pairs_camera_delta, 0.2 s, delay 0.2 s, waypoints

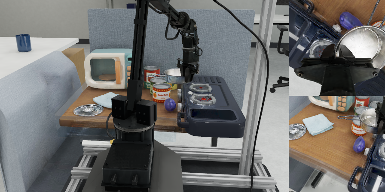R 140 -60 936, 1 93 36, -54 -30 79, 8. Camera 398, 0 -93 -36

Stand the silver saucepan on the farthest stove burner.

position x=+13 y=-8 z=+6 rotation rx=+0.2 ry=-0.7 rz=+0.5 grip=-8
